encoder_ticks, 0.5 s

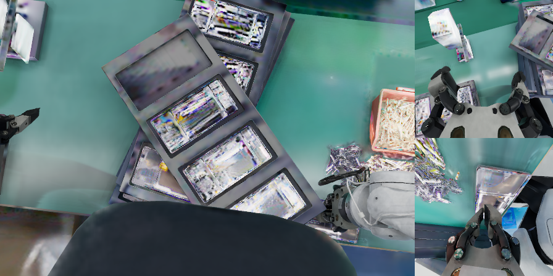R joints 13 -32 -59 -114 133 16 -27, 241 -246 24, -2 20 -98, -100 -7 0, 1. L joints 109 -80 -123 -133 53 -30 -62, 356 356 236, 78 -19 -60, -26 -97 -2, 120. Camera 180 -10 1056, 17 2 -99, 11 -99 0
2201,1687,1374,747,3558,2227,1740,1,3284,1143,654,539,2646,1710,1347,120

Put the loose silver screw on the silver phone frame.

2190,1698,1374,743,3537,2219,1746,10,3284,1143,654,539,2646,1710,1347,120
